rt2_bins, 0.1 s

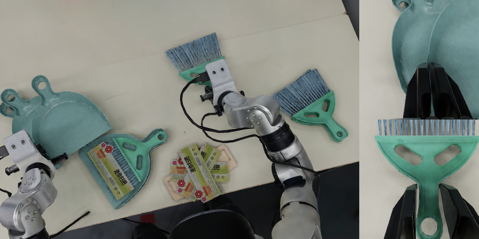R 394 -120 48, 65 11 -75, 17 -99 0, 25. L 328 312 92, 71 16 -69, 23 -97 1, 3. Camera 88 38 937, 26 -6 -96, -23 -97 0

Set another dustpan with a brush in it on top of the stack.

0 128 128 128 128 128 128 232 128 124 127 129 129 114 255
